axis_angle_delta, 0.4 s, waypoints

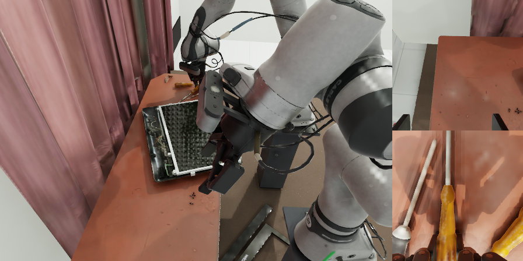R 400 -559 14, 0 0 -100, 83 -56 -1, 23. L 351 368 413, 49 2 -87, 0 -100 -3, 89. Camera 349 691 811, 4 -74 -67, -100 -5 0

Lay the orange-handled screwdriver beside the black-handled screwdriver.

right position: -0.2 0.1 0.1; rotation: -0.76 -0.50 -0.42 0.1; gripper: 3.9
